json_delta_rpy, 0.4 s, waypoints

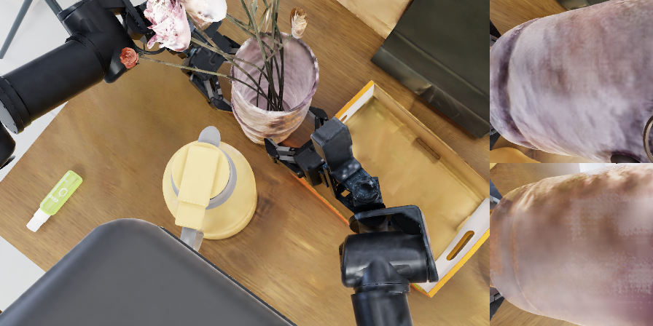R 385 80 84, 24 86 -46, 96 -27 0, 78. L 395 170 84, 5 -89 -46, -100 -5 0, 78. Camera 162 6 902, 15 11 -98, 59 -81 0

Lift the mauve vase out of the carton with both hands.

{"right": {"position": {"x": 0.4, "y": 2.8, "z": -6.0}, "rotation": {"roll": 0.0, "pitch": -0.3, "yaw": 0.1}, "grip": 0.71}, "left": {"position": {"x": -0.9, "y": -5.6, "z": -6.0}, "rotation": {"roll": -0.4, "pitch": -0.2, "yaw": -0.8}, "grip": 0.71}}
